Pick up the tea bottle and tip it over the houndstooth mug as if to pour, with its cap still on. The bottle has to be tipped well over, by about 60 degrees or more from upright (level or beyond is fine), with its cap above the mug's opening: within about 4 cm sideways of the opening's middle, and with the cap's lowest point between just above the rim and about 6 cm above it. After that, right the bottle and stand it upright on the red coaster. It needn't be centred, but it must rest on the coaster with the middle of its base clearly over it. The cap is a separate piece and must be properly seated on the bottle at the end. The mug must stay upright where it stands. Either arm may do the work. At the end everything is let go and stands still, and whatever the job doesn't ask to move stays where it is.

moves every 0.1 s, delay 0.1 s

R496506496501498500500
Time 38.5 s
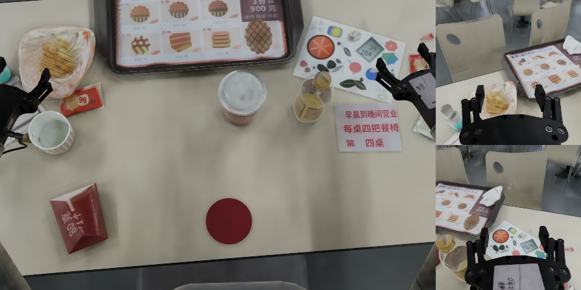C576 R571710342468527591594500534071e572736219 L414709338523526594597502475070e423735215

R493512492502496501500
R491520486501494502500
R490524482501493501500
R490526480502493501500
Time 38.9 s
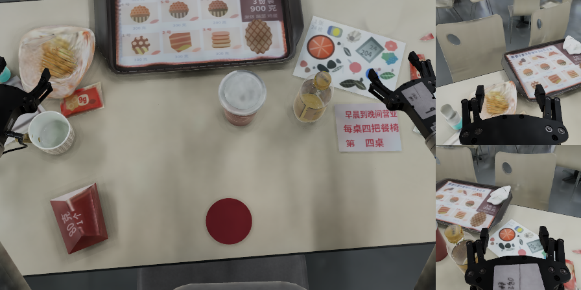C576 R567715338461523589591499541071e570736213 L414709338523526594597502475070e423735215

R490526480502493502500
R491527480501494502500
R490526481501494502500
R488526482501493503500
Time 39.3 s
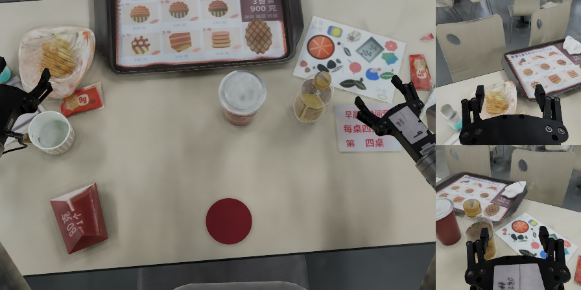C576 R562724330451519585587499550071e567735203 L414709338523526594597502475070e423735215

R487525485502493503500e504493483
R492517491501496502500e507494488
R492516494499496500500
R490512495501496500500
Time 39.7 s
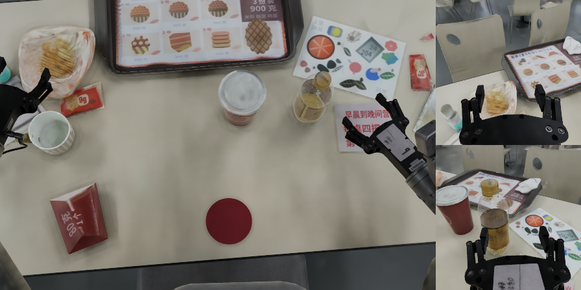C576 R558732325444515581582500557071e567733197 L414709338523526594597502475070e423735215

R490512495501496501500
R491511496500497501500
R495507498
R495506499500499501500e506498497
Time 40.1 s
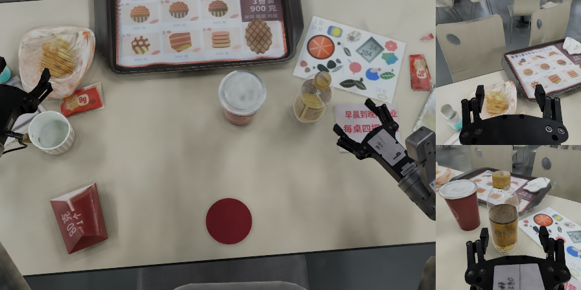C576 R555735323440513579579500561071e568732196 L414709338523526594597502475070e423735215

R495506499500498501500e507498498
R495507499
R495505500501499500500
R495504500501498500500
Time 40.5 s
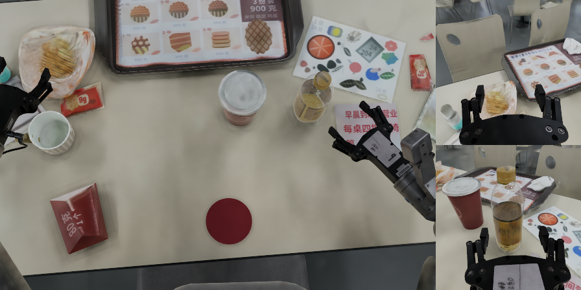C576 R553737323438513578578500562071e569732196 L414709338523526594597502475070e423735215

R495505500
R497503500
hold
hold
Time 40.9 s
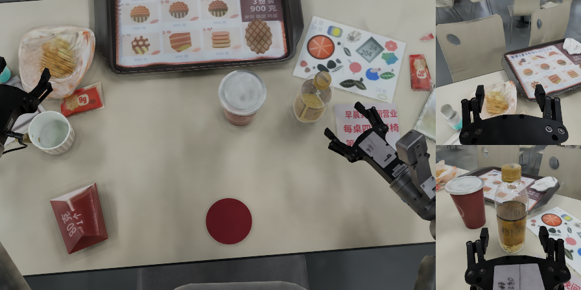C576 R551739323437512577577500564071e569732196 L414709338523526594597502475070e423735215

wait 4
R495502506
R490505512
R484506519
R483506520
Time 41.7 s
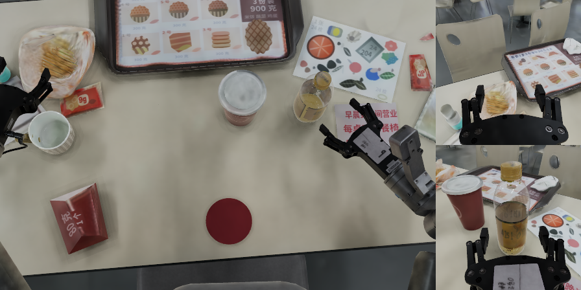C576 R549740325437513577577500563071e568733198 L414709338523526594597502475070e423735215

R486504515
R489504513
R491504512e505502509
R491502511e507501508
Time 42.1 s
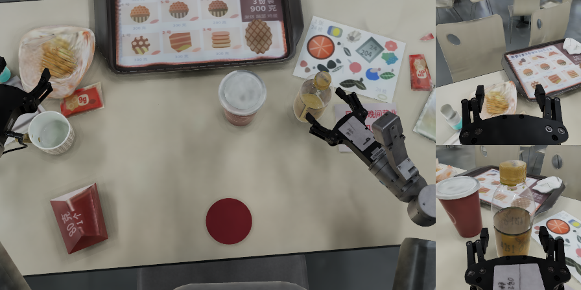C576 R543743332437512577577500563071e567735204 L414709338523526594597502475070e423735215

R493502508
R495501506
R497501504
R497501504
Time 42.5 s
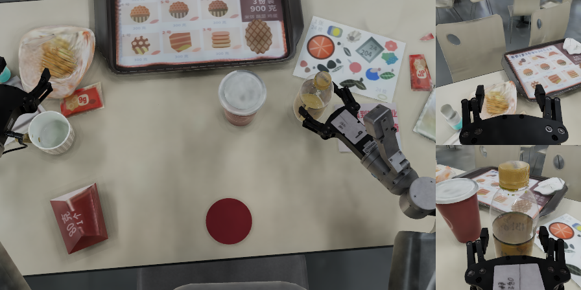C576 R540744335437512577577500564071e568735206 L414709338523526594597502475070e423735215

R496501505
R496501505
R496501505
R498501504
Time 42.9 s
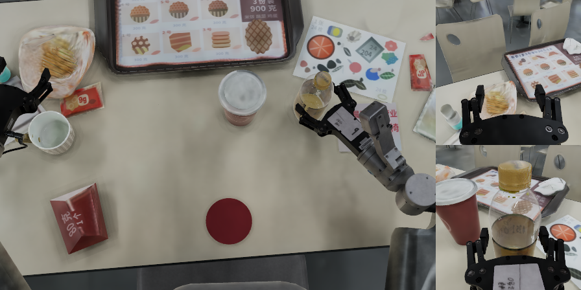C576 R539745337437512577577500564071e568736208 L414709338523526594597502475070e423735215

R499500502500500500476e506499501
R500499500500500500476e506499500
R500500499500499500484
R500500499500500500492
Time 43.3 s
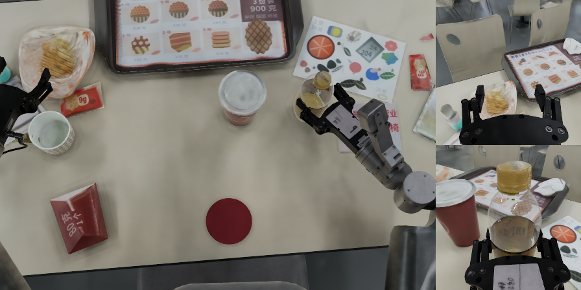C576 R539745338437512577577500563055e569736208 L414709338523526594597502475070e423735215

R500500500500500500492
R500500500500500500492
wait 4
R500486500
R500472500
R501452500
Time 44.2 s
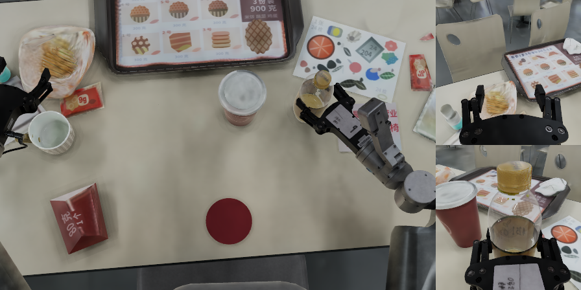C576 R538744337437513576577501564055e569736208 L414709338523526594597502475070e423735215

R501443501
R500437501
R499437501503500499490
R488444501507499494490
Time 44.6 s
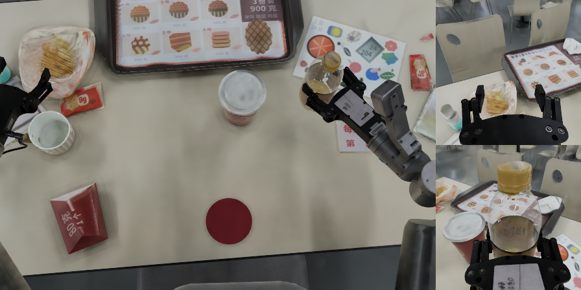C576 R538721337437514576577501564055e572736211 L414709338523526594597502475070e423735215

R478452501511498490490
R472467500511497489490
R472479501511498489490
R469487500510498489490
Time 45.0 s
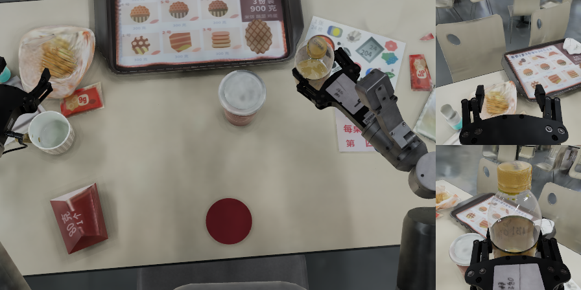C576 R530705338437512577575483564055e575735218 L414709338523526594597502475070e423735215

R467491499510497489490
R467493499509497490490
R467496500508498491490
R466497500509498491490
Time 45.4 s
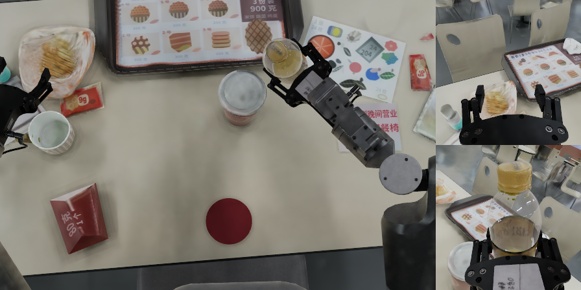C576 R518703338437512577569463562055e576735221 L414709338523526594597502475070e423735215

R466498499508498491490
R466501499507498492490
R467502500508498492490
R467504500507497493490
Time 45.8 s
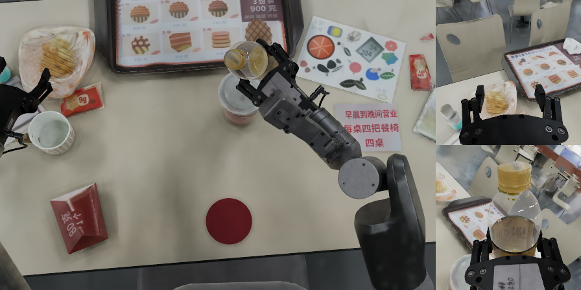C576 R506703338438511577563449558055e576735224 L414709338523526594597502475070e423735215

R467504500507498493490
R467505501507498493490
R466506500506498493490
R468506500506499493490
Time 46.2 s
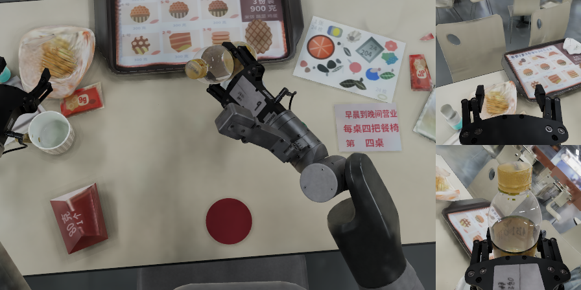C576 R492707338437510577554435553055e574736229 L414709338523526594597502475070e423735215

R467506500506498493490
R468508500506498493490
R469508501507499494490
R468509500506498494490
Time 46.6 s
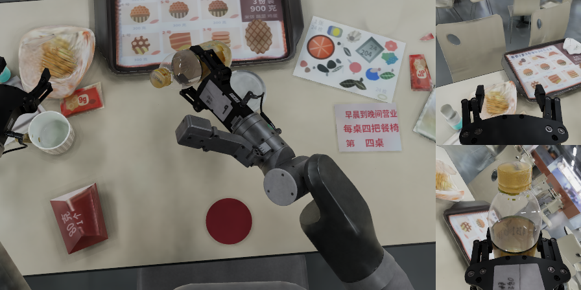C576 R480710339437510577546425547055e570736234 L414709338523526594597502475070e423735215

R468510500506498493490
R469509501507499493490
R468509500506498493490
R468510500506498493490
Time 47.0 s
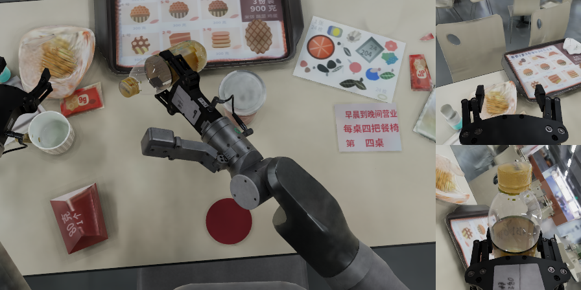C576 R467715339437510577537417541055e565736239 L414709338523526594597502475070e423735215

R469509501507499493490
R469511501507499493490
R470511501507499493490
R470512501506499492490e490494520
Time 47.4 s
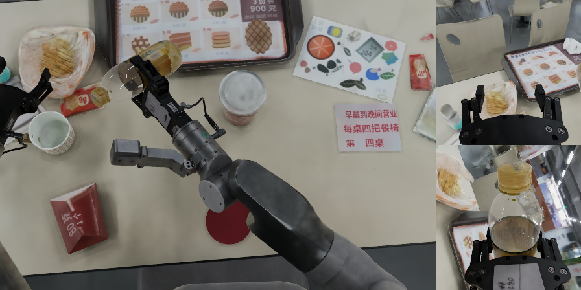C576 R455720339437509577527409533055e559736244 L414709338523526594597502475070e423735215

R470511501507498492490e490493523
R469510501508498492490
R470512500508499491490
R470512500508498491490
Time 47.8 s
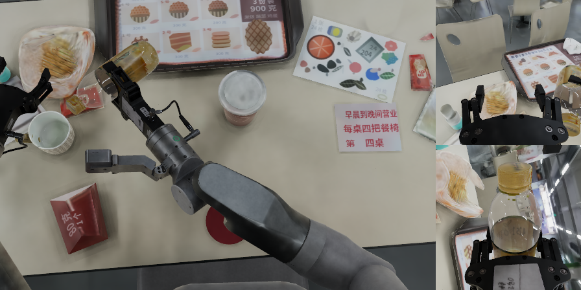C576 R444726339437509577515404523055e554733251 L414709338523526594597502475070e423735215

R472511501508498491490e486490520
R482505501506499494490e492491518
R484503500506499494490
R484504501506499493490
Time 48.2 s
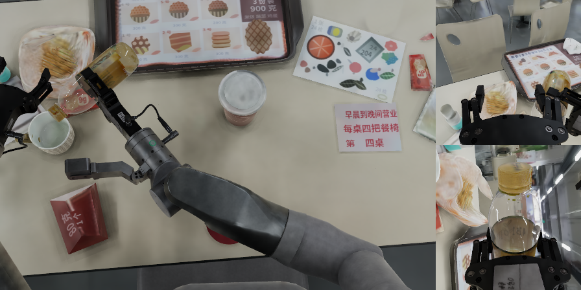C576 R435731339437508577504401514055e549731256 L414709338523526594597502475070e423735215

R484505500506499494490
R489502500505500496490
R491502500505499495490e496492513
R491501500505499495490e498490516
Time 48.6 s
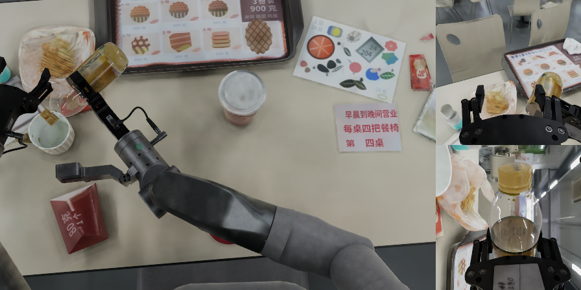C576 R430734339437508577495400507055e546729259 L414709338523526594597502475070e423735215

R492500501505499495490
R493501500505499495490
R493499500505499495490
R494500500504500496490
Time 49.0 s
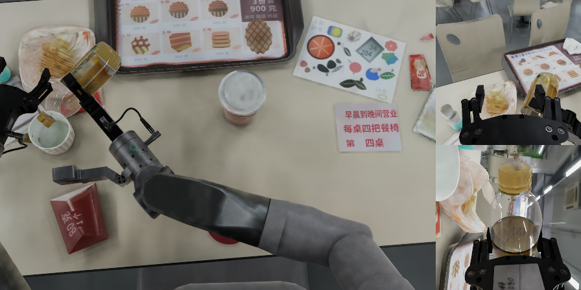C576 R427735339436508577489401500055e545726263 L414709338523526594597502475070e423735215

R495498500505500495490
R495499500506499493490
R497497500505499496490e500492510
R498497500e500495507
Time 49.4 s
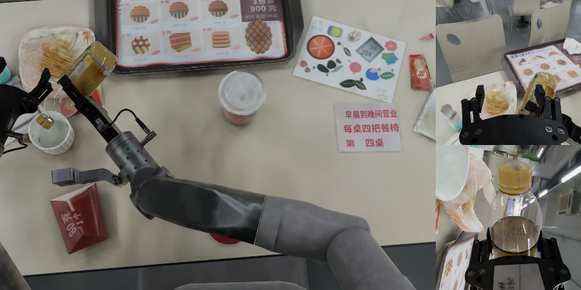C576 R426736339437508577480402493055e543724265 L414709338523526594597502475070e423735215

R499498500
hold
R500498501
R500498501
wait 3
R501499500496500504490
R501499499493500508490
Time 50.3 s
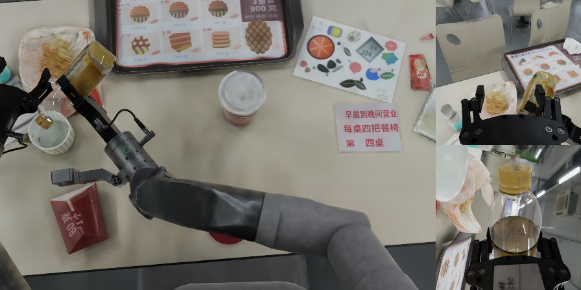C576 R425735339436507577481402493055e544724266 L414709338523526594597502475070e423735215

R505498495490500512490
R508497492487500514490
R513496488487499514490
R516494486487498515490
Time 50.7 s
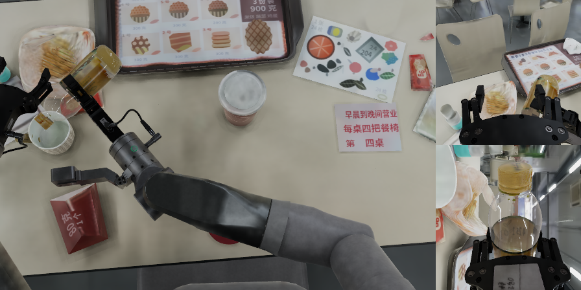C576 R427734338435508576495400506055e545726263 L414709338523526594597502475070e423735215

R519495484487498514490e525508488
R521495483488498513490e526507488
R522495481489497512490
R522496480488497512490
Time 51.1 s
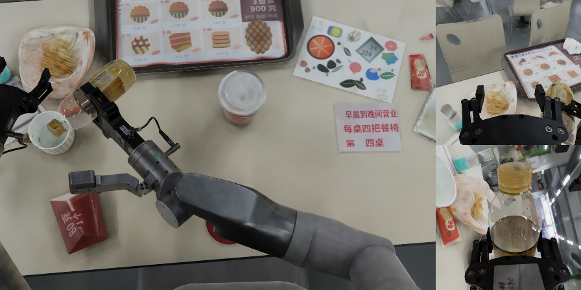C576 R436732331431509572516405527055e556730257 L414709338523526594597502475070e423735215

R523497480489497511490
R524498479489496510490
R525500480489496510490
R525500480489497510490
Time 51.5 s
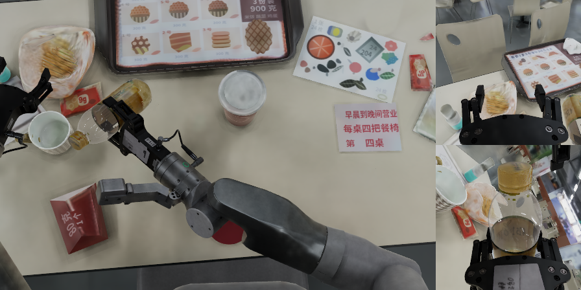C576 R445731323426509566528415544055e567733248 L414709338523526594597502475070e423735215

R525500479489497509490
R524500479490497508490
R525500479490497508490
R525500478489496508490
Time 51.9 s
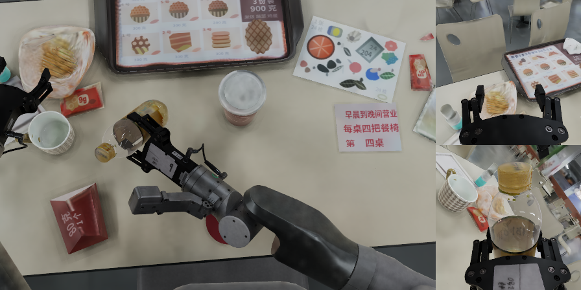C576 R455731315422510561536427558055e578733239 L414709338523526594597502475070e423735215

R525500479489496508490
R525500480489497507490
R525501479489497507490
R524500478489496507490
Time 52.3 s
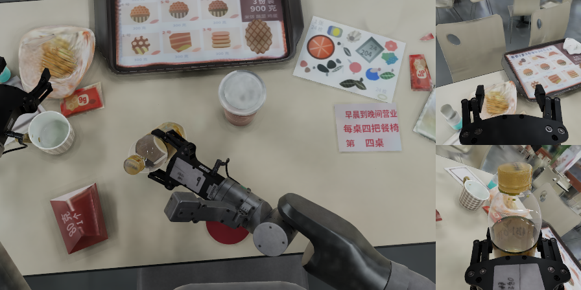C576 R465730307417510555541443571055e589729231 L414709338523526594597502475070e423735215

R524501478488496507490
R525500479489497507490
R525501479488497506490
R524501479487496506490
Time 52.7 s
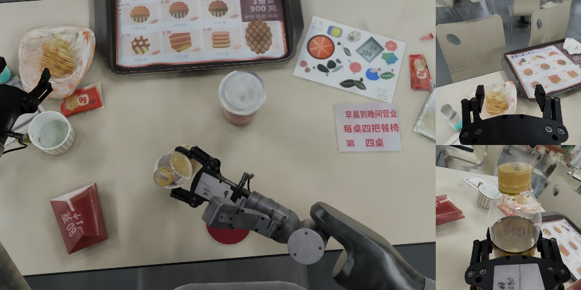C576 R474730299414510550542458580055e598724224 L414709338523526594597502475070e423735215

R523500479487497506490e521478480
R524501479487497506490e520477481
R523501479486497507490
R524503480486497506490
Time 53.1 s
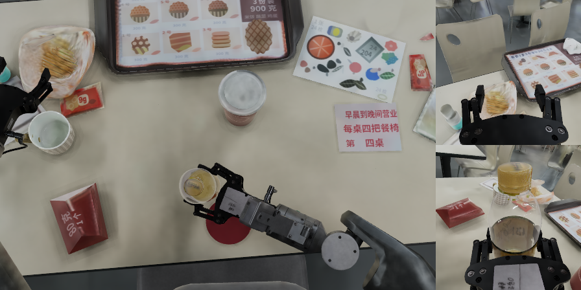C576 R485730290410511543541482590055e608713216 L414709338523526594597502475070e423735215

R523505478488496504490
R524507478491496503490
R519514482495497501490
R513520488498497499490
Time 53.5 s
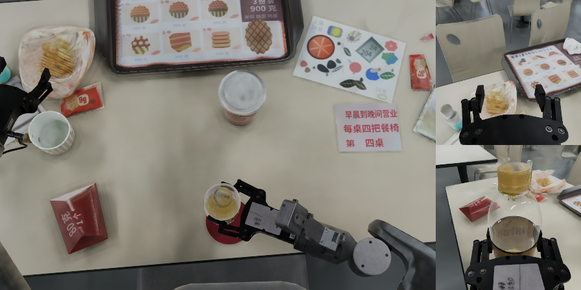C576 R494732282408511537537499593055e616702213 L414709338523526594597502475070e423735215

R508517492
R504514495
R501513497
R499511498
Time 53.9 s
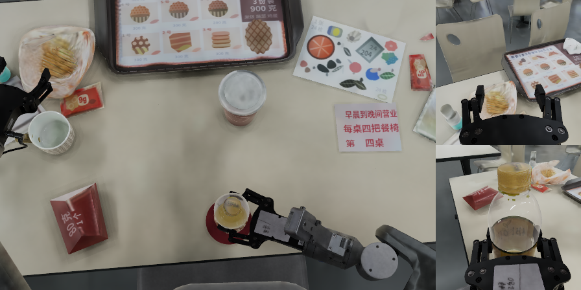C576 R497739280407513535535500594055e617700213 L414709338523526594597502475070e423735215

R499508499
R499506499
R499504499
R499504499
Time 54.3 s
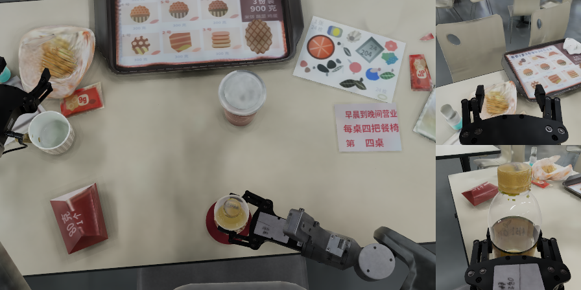C576 R497742280407513535535500594055e616702212 L414709338523526594597502475070e423735215

R499504499
R499505499
R499503499
R499502499
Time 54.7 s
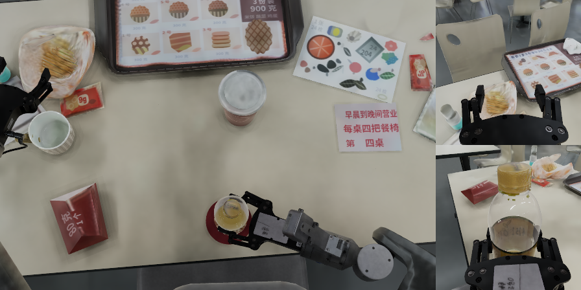C576 R497744280407513535535500594055e615703212 L414709338523526594597502475070e423735215

R499502499
hold
hold
R500501499
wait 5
R500501499500500500517
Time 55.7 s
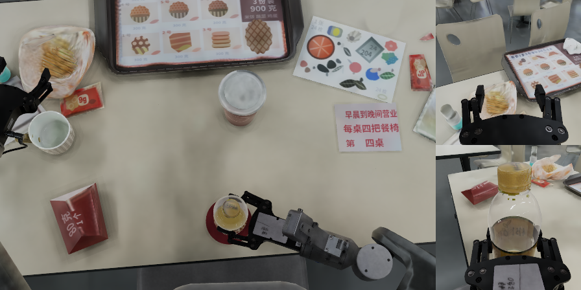C576 R497744280407512535535500594055e615703212 L414709338523526594597502475070e423735215

R500501499500500500517
R500500500500500501512
R500498501
R500498501
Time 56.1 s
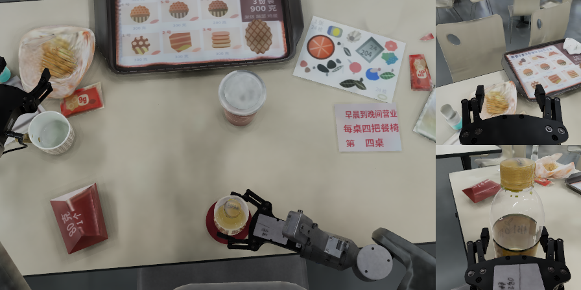C576 R497745279407513534535500594069e615703212 L414709338523526594597502475070e423735215

R500498501
hold
R505498498
R510497496
R517495493
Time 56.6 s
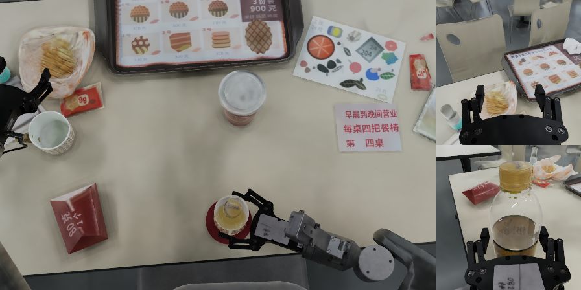C576 R498744279407511535535500594069e615703212 L414709338523526594597502475070e423735215

R522492491
R524487489
R525483488
R518481490
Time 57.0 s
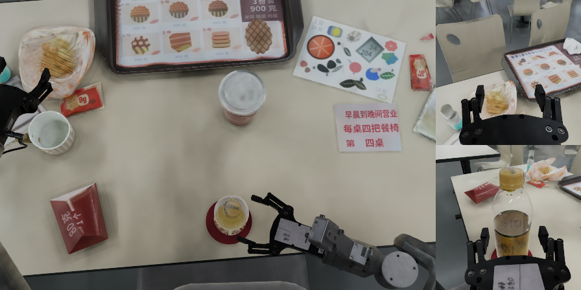C576 R507739277407511536536500593069e622689215 L414709338523526594597502475070e423735215

R512483492
R505490494
R501498496
hold
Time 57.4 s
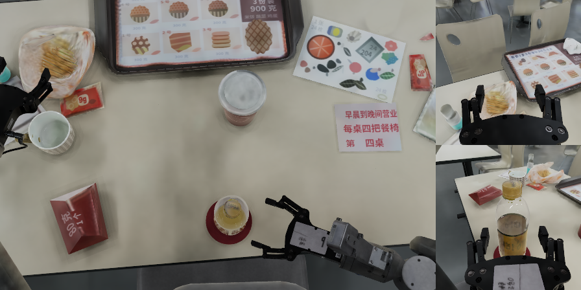C576 R512733274407512535535500594069e626675221 L414709338523526594597502475070e423735215

hold
hold
hold
hold
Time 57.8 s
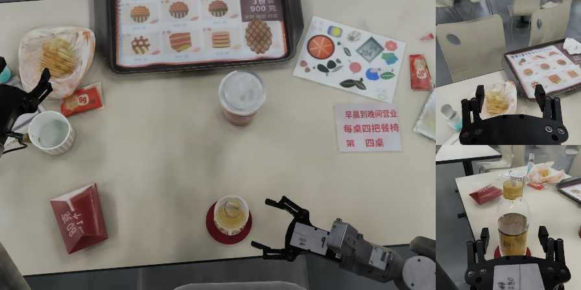C576 R512733274407512535535500594069e626675222 L414709338523526594597502475070e423735215

hold
hold
hold
hold
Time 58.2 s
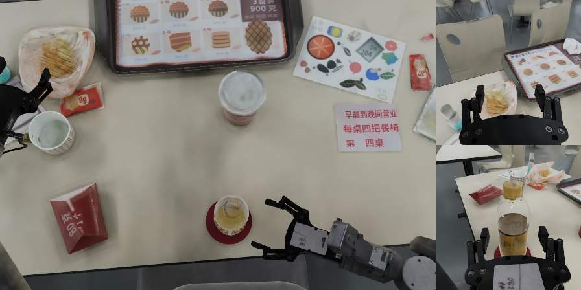C576 R512733274407512535535500594069e626675222 L414709338523526594597502475070e423735215

hold
hold
hold
hold
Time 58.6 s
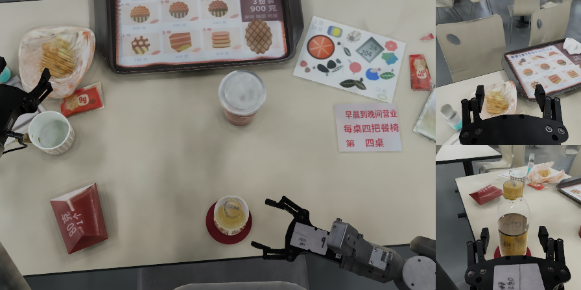C576 R512733274407512535535500594069e626675222 L414709338523526594597502475070e423735215

done
